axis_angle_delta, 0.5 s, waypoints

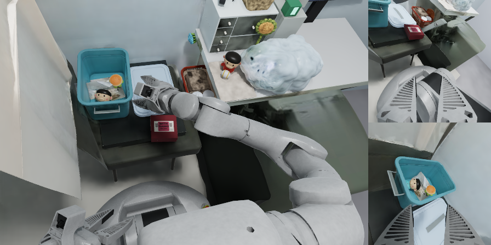R 564 -28 189, 69 32 -66, 71 -48 51, 80. L 147 107 191, 31 -65 -69, -59 -70 40, 61. Camera 37 58 982, 41 -23 -88, -25 -96 14

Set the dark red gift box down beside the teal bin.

right position: -3.8 -1.7 -1.2; rotation: 0.26 -0.40 -0.88 20.5; gripper: 9.2
left position: 0.0 0.0 0.0; rotation: 0.63 -0.77 0.09 0.1; gripper: 6.1
